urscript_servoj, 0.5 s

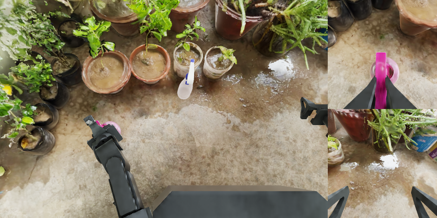R joints -5 8 0 -85 -1 0 33, 605 -272 312, 84 -9 -54, -2 -99 13, 99. L joints 6 -16 18 66 16 12 -38, 508 499 206, 50 38 -78, 59 -81 -1, 12. Torso joints 300. Base. Camera 381 289 950, 28 -3 -96, 0 -100 3
servoj([-0.0927, 0.1448, -0.0030, -1.4886, -0.0138, -0.0059, 0.5827]) # right
rq_move(2) # right
servoj([0.0961, -0.2860, 0.3172, 1.1510, 0.2859, 0.2158, -0.6619]) # left
rq_move(225) # left
set_torso([0.300])
set_base([0.000, 0.000, 0.0000])

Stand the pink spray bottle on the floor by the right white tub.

servoj([0.0664, -0.2423, 0.2433, 1.2436, 0.2580, 0.1850, -0.6896]) # left
rq_move(255) # left
set_base([0.000, 0.000, -0.0003])
